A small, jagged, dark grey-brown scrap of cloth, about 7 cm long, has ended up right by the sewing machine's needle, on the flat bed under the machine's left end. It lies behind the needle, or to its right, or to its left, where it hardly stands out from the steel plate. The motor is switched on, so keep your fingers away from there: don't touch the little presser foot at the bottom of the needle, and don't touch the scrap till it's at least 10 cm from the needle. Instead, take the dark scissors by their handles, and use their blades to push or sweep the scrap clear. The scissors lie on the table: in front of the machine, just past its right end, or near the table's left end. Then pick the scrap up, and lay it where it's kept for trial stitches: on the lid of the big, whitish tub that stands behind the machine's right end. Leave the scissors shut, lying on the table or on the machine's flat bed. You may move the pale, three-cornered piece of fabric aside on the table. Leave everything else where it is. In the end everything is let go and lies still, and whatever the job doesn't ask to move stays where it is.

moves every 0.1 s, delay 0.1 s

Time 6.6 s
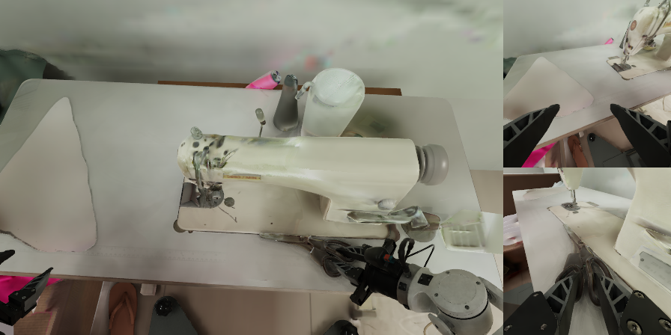C560 R546691306437560549561500579024e616611214 L399663296532558575592500461083e426640186

R500500500500500500476
R497489496500501500490
R495478493500502500490
R478470491500505500490
R465471490500510499490
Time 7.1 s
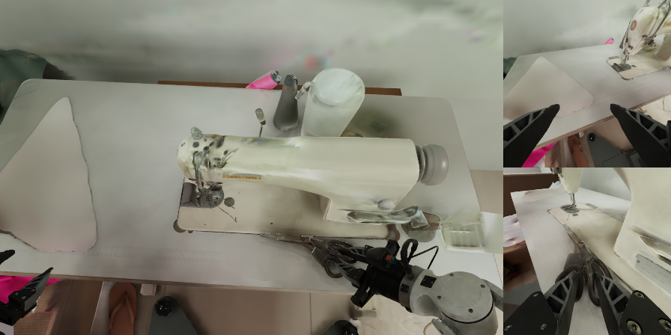C560 R544685305441562552566499575024e617608213 L399663296532558575592500461083e426640186

R455470487500511500490
R455470489500511501490
R460472491500509501490
R465475494501508501490
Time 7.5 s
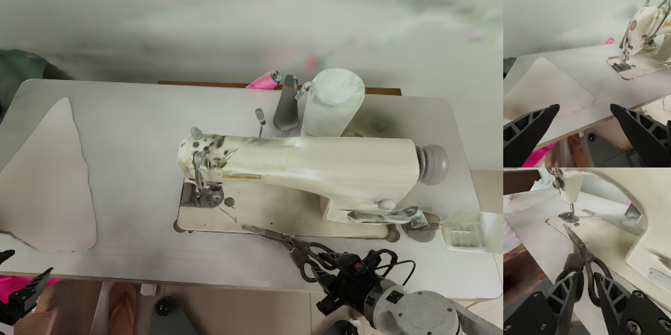C560 R529676299452565560577499563024e615612210 L399663296532558575592500461083e426640186

R480484498502504501490
R490490500
R499496502
R498496502
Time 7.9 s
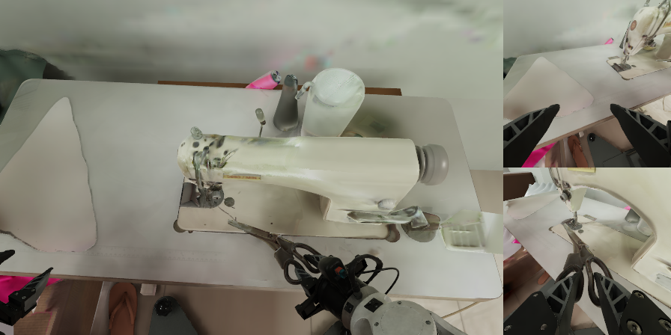C560 R524673299454564562580499560024e612619208 L399663296532558575592500461083e426640186

R498496502
R498496502
R499497502
R499498501
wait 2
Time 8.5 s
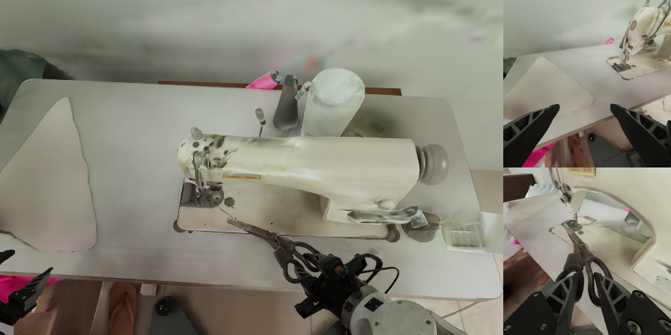C560 R524672299454563562580499560024e611619208 L399663296532558575592500461083e426640186

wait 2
R499500501500501501490e500501501
R497500503e499504503
R493501505500502503490e498507507
R490503508500504504490e497511512
R486504509500504504490e496513516
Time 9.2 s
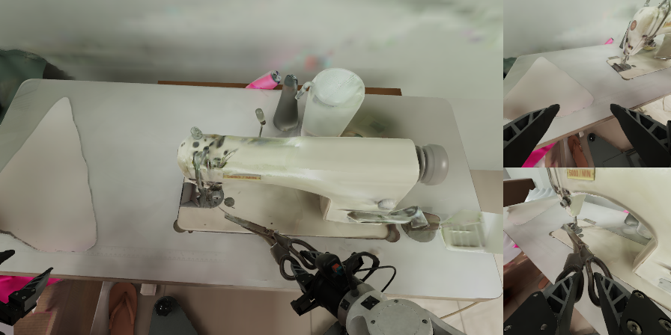C560 R521672301454561564582501558024e611622211 L399663296532558575592500461083e426640186

R482504510500504505490e495515520
R480504510500504504490e494515524
R479506509499503503490e494514528
R477507508499502502490e494512531
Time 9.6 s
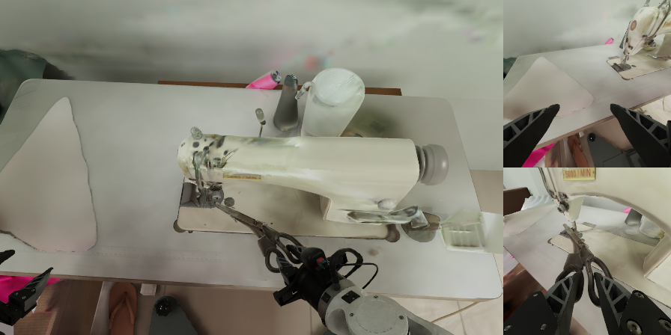C560 R514674304454559566585507553024e608627220 L399663296532558575592500461083e426640186

R479510506499502501490e494509534
R481511504499501499490e494506534
R486513503499501497490e494503534
R489513502500501496490e495500533
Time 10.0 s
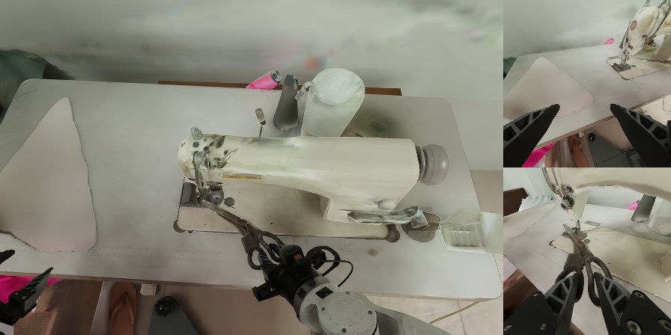C560 R506678306456560567586507550024e606630232 L399663296532558575592500461083e426640186

R494514501500500494490e495498531
R497513501500500494490e496496527
R500511502500500494490e497496523
R502509502500500495490e497496517
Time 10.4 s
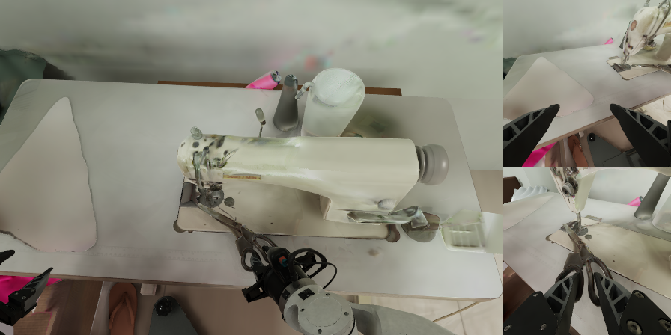C560 R504683306461563567587501549024e604629242 L399663296532558575592500461083e426640186

R502506502500500497490e499497510
R502503501e500499504
R502501501
R502501501
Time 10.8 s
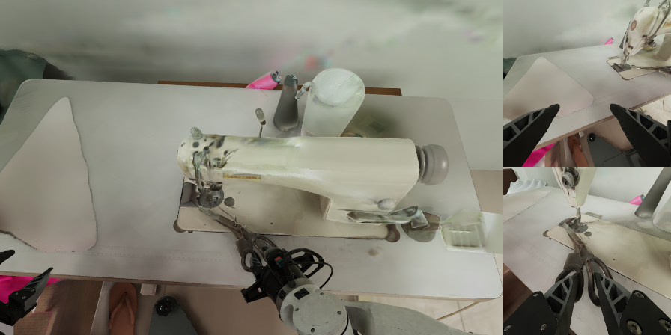C560 R504684306462564567587499550024e603628246 L399663296532558575592500461083e426640186

R501501501
R502501501
R502501500
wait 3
R499505500499501498490
R498509500497502496490
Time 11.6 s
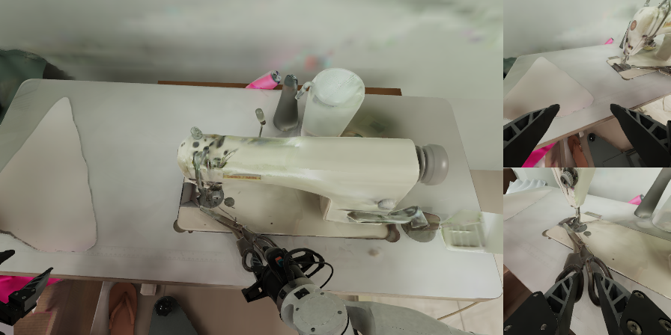C560 R505685307464565567587498549024e603629246 L399663296532558575592500461083e426640186

R497511500497501497490
R498511501
R494508502500503500490
R488504500500506500490
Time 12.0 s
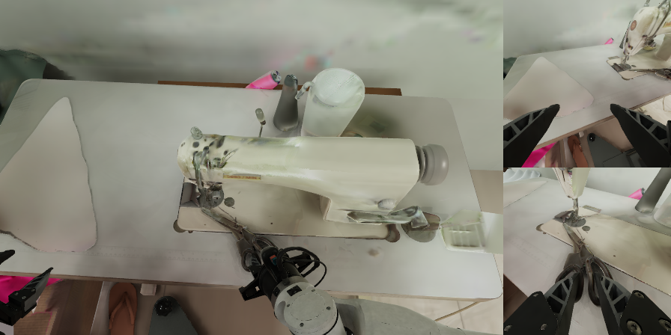C560 R504688308468567567589496546024e599632248 L399663296532558575592500461083e426640186

R484502499500506500490
R490501499499504500490
R490501501499504500490
R488500503500505500490
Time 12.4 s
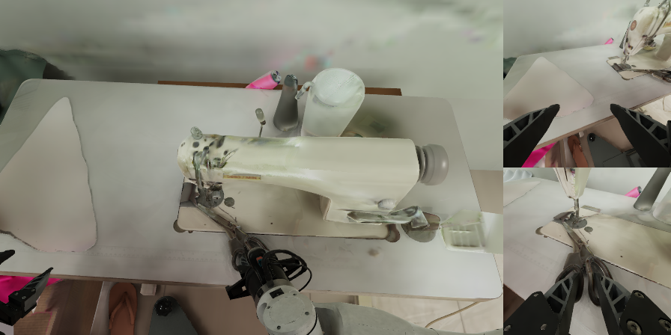C560 R500689308474567569592496539024e593638249 L399663296532558575592500461083e426640186

R489501501500503501490
R491501501500503500490
R490501503500505500490
R485500503499505501490
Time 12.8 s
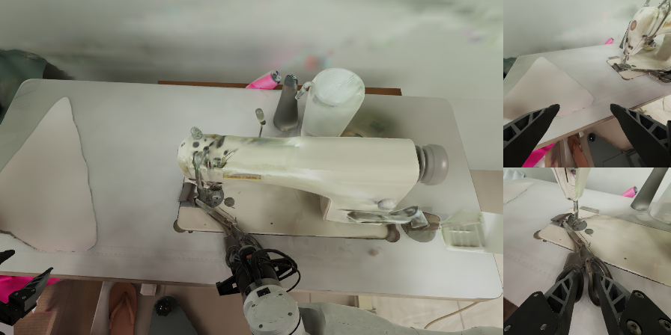C560 R495688309477567571594496534024e586642250 L399663296532558575592500461083e426640186

R486501504499506500490
R490500503500504500490
R491501502500503500490e485510494
R491501503500504500490e483512492
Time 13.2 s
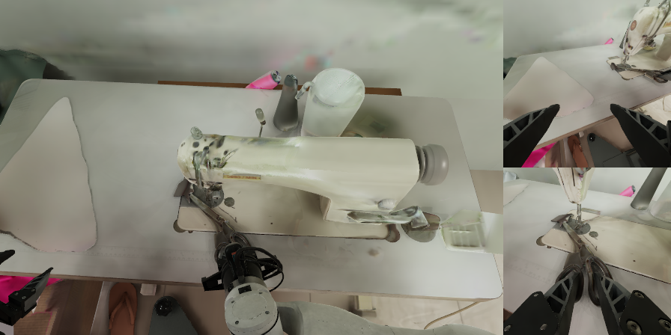C560 R491688311482567572596496528024e578646251 L399663296532558575592500461083e426640186

R487501503499504501490
R486501505500504500490
R491501504
R491501503500503500490e484508492
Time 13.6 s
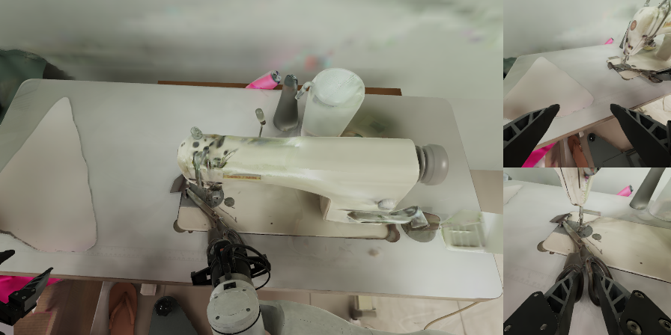C560 R486689312486567573597496523024e571650249 L399663296532558575592500461083e426640186

R490501505500504500490e479510490
R491501502
R493502503499502500490
R490502505500503500490
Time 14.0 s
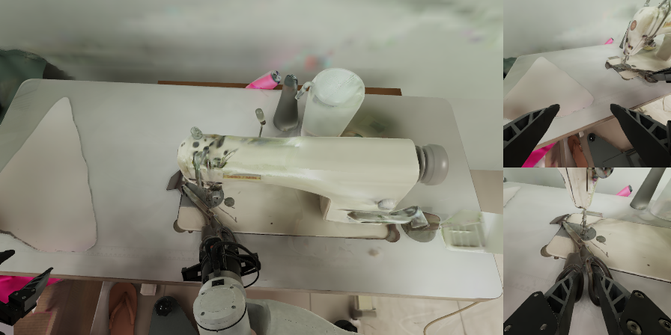C560 R483689314489567573598496518024e564653247 L399663296532558575592500461083e426640186

R486501506500503500490e476507492
R487500506500503499490e474508489
R491502502
R492502503499502500490
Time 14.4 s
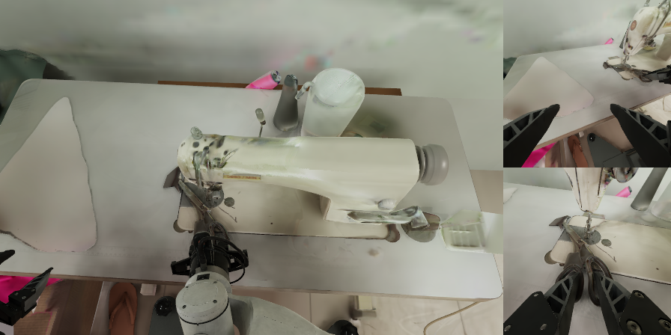C560 R478689316492567574599496515024e557654245 L399663296532558575592500461083e426640186

R490501505499503500490
R486500506e476504492
R486500507500502500490e475503490
R492503501
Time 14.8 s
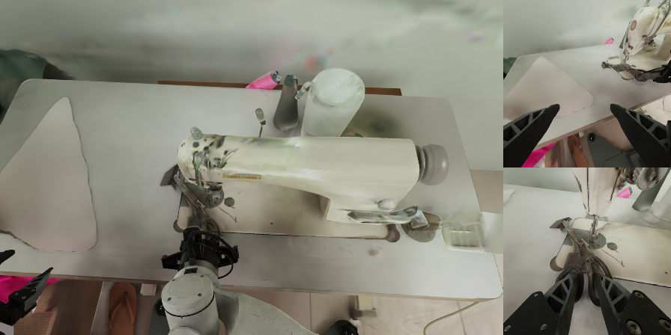C560 R473689319494567574599496511024e550655244 L399663296532558575592500461083e426640186

R492502502
R490501503499501500490
R485500503499499500490e480501492
R485500501e481501490
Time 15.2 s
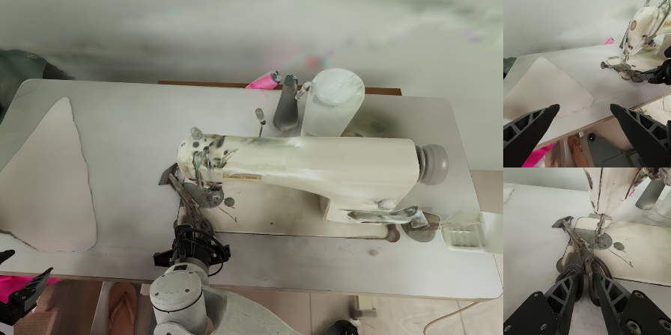C560 R469688320495567574599496511024e545655243 L399663296532558575592500461083e426640186

R488503494499497500490
R491502492499495500490
R493500490500494500490
R495499489500494500490
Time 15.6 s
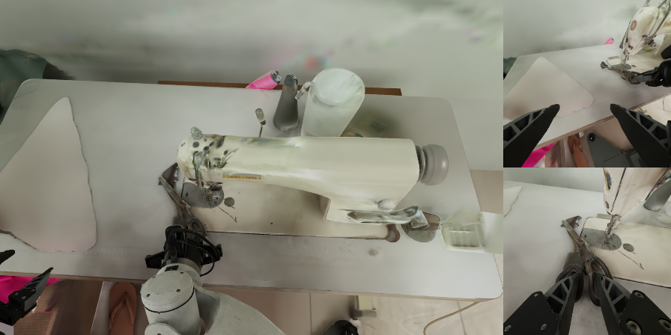C560 R466689318492568573599496515024e542656241 L399663296532558575592500461083e426640186

R497500491500496500490
R498499494
R501496493
R506492491
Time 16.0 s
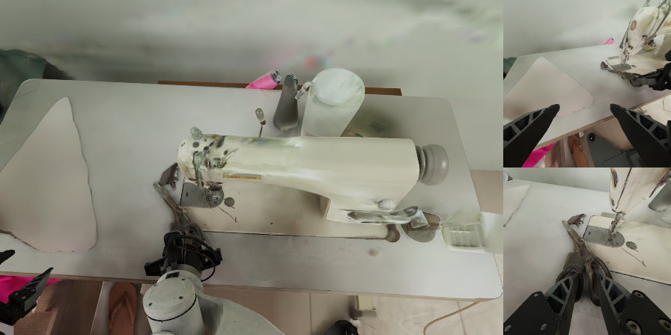C560 R466689315489568572598496519024e545656240 L399663296532558575592500461083e426640186

R509493492500496500490
R510495494500494500490
R507497497500496500490e510502491
R506497498500496501490e510502491
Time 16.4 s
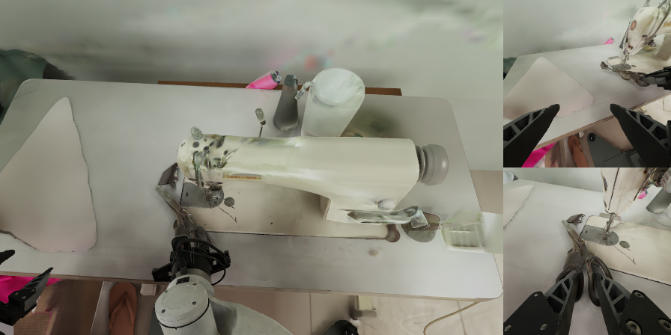C560 R470687313486568572597495524024e551657238 L399663296532558575592500461083e426640186

R508499496500495501490
R510499498500495500490
R507498499500495501490
R506497500501495501490
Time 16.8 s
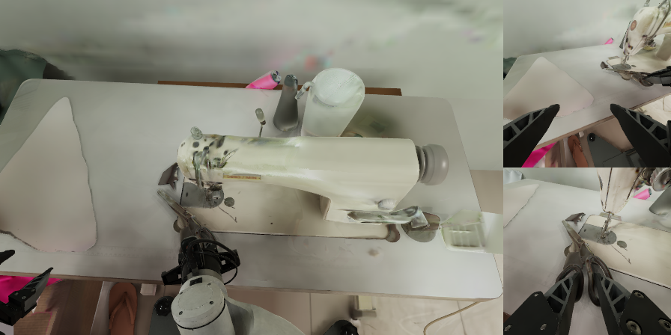C560 R473687312480568570595496531024e556657237 L399663296532558575592500461083e426640186

R507498500501495500490
R505498499500496500490
R505498499500497500490
R505498499500497501490
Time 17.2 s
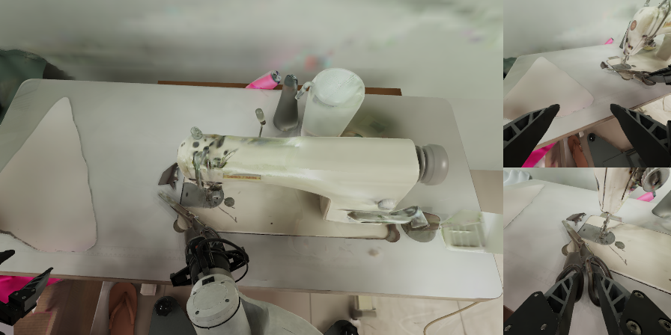C560 R476687312476568569593496536024e562656238 L399663296532558575592500461083e426640186

R505498499500497501490
R504497500501497500490
R503497500501497500490e512495509
R502498499500497500490e512495510
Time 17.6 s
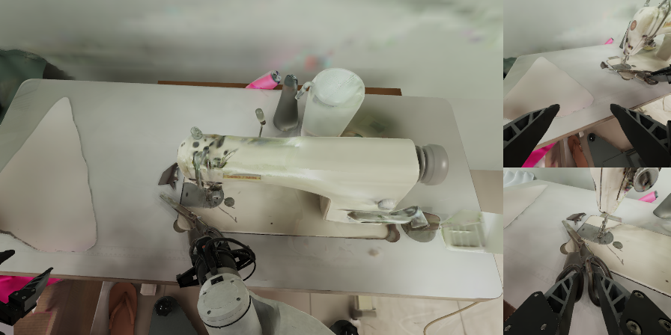C560 R478687312473568568592496539024e566655239 L399663296532558575592500461083e426640186

R502498500
R501498500501498501490
R502498499501497501490
R503498499
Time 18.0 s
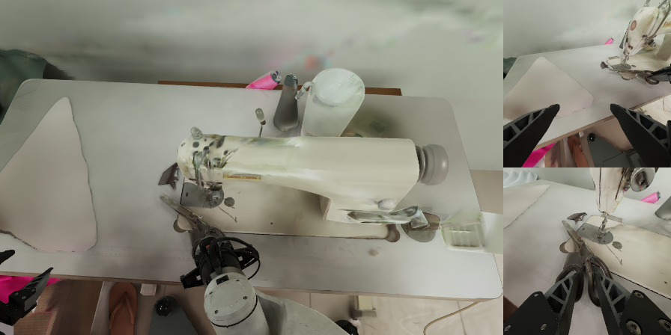C560 R479687312471568568591496542024e569653241 L399663296532558575592500461083e426640186

R502498499500498500490
R502498499500497500490
R503498499e511494507
R503498499500497500490e511494507
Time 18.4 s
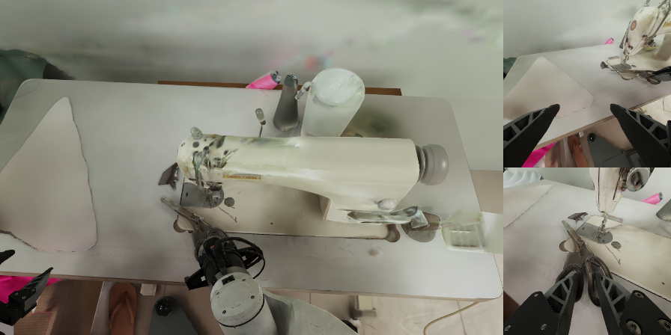C560 R480687311470568567590496544024e572652241 L399663296532558575592500461083e426640186

R502498500
hold
hold
R499498499
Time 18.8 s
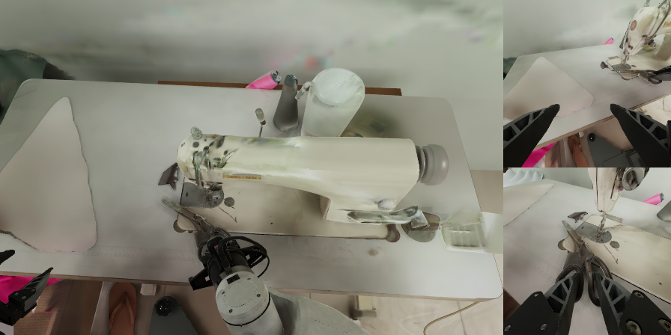C560 R482687312469568567589496546024e575651243 L399663296532558575592500461083e426640186

R499498499
hold
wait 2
R499497502498505499490
R499495505496510497490
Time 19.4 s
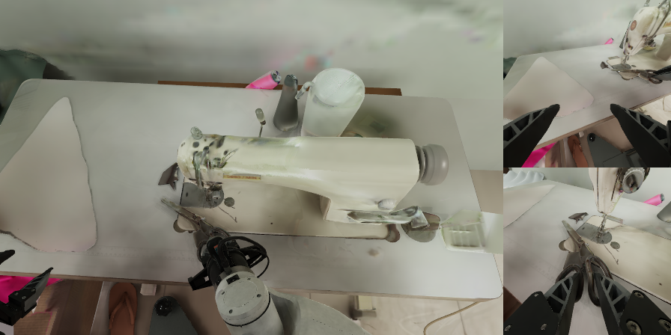C560 R482686312471568567590495544024e571652242 L399663296532558575592500461083e426640186

R497493506495514496490
R498493506494515495490
R496497504495512497490
R497501504496510498490
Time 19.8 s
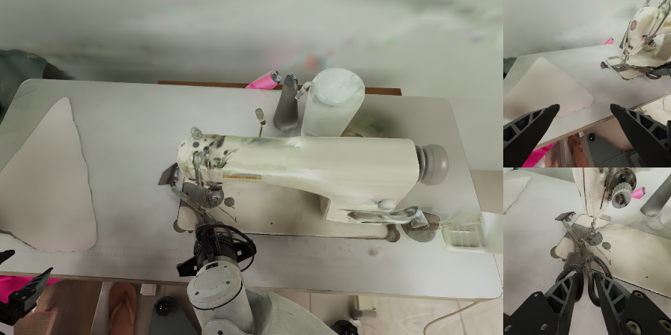C560 R481683314486574566596493529024e559655241 L399663296532558575592500461083e426640186

R499508502498507498490
R497510501499503499490
R495509502
R492504504
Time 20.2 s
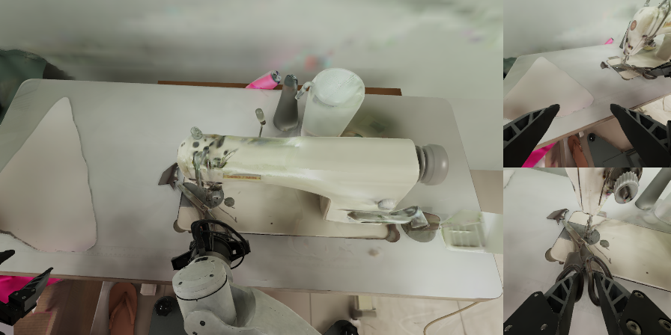C560 R480685315493576565597491521024e551656241 L399663296532558575592500461083e426640186

R490502506
R490502506
R488502506e486500499
R488502507e485500499
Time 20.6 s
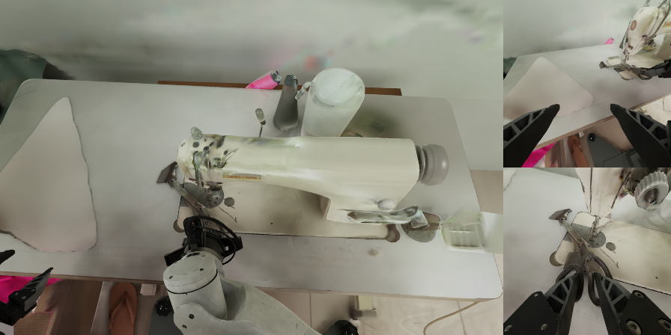C560 R475685318493575566597491521024e547656243 L399663296532558575592500461083e426640186

R488503506
R490502506
R489501507
R488501507
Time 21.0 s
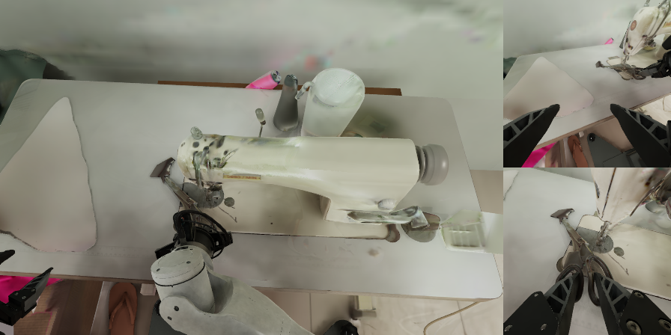C560 R471686320493576565597491521024e543655243 L399663296532558575592500461083e426640186

R496498501
R504496495
R505497494e500503489
R505499494501498501490e505504489
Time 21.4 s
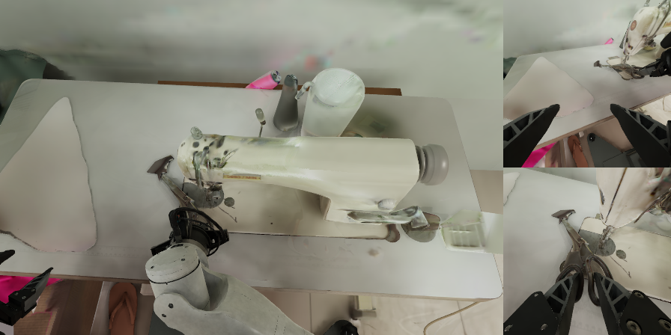C560 R471685321493575565597491521024e542655244 L399663296532558575592500461083e426640186

R505500492501497502490
R506501493501497500490
R504501493501496500490
R504501494501495501490
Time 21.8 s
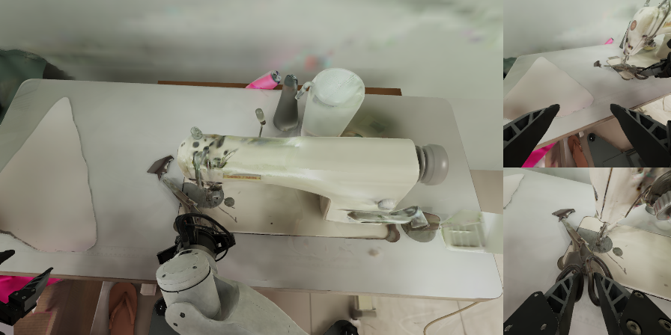C560 R473685318489574566596492525024e547656241 L399663296532558575592500461083e426640186

R505502494501495501490
R503502495501495501490
R503502495501496501490
R503501496501496501490
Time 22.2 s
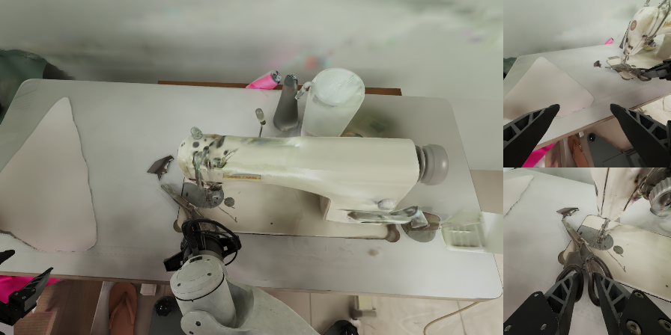C560 R475686316483573566595493532024e553656241 L399663296532558575592500461083e426640186

R502500497501496501490e515497506
R502500497501497500490e514497508
R502499498502497500490
R502500497502497501490
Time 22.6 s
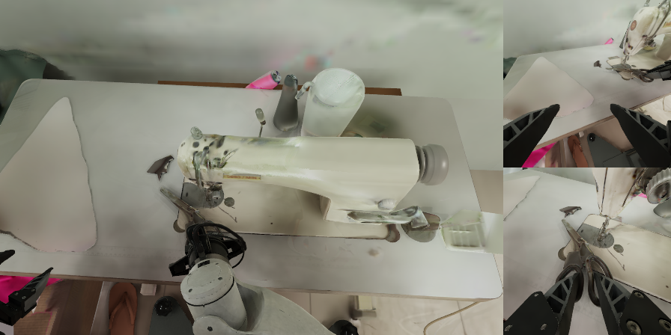C560 R476686315479572566593494536024e558655242 L399663296532558575592500461083e426640186

R502500498
R502500498500499500490
R501500498500498500490
R502501497501497501490e514495508
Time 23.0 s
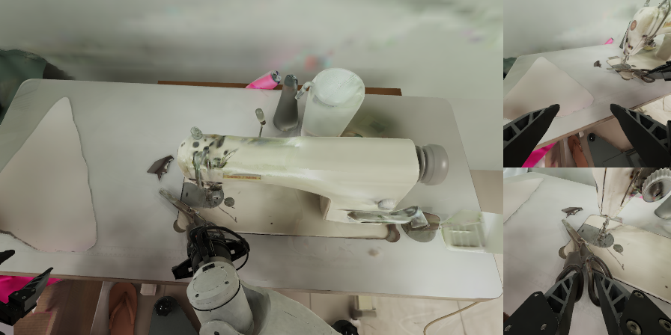C560 R477686314477572566592494538024e562654243 L399663296532558575592500461083e426640186

R502501497501497501490e516494510
R503500498501497500490
R502500497501497500490
R502501497501497501490
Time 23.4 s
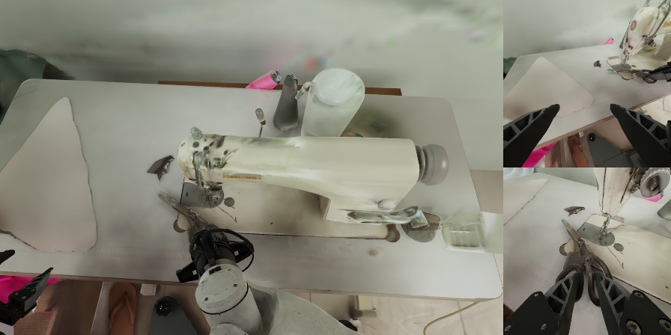C560 R478687313474571566591494542024e566653245 L399663296532558575592500461083e426640186

hold
hold
hold
hold
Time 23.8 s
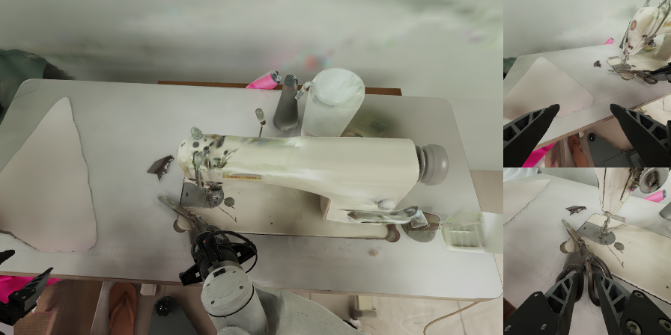C560 R478687313472570565590495544024e568652245 L399663296532558575592500461083e426640186

hold
R500502500
R500505500
R500508500501500500490
R501509500
R501506499500500500514
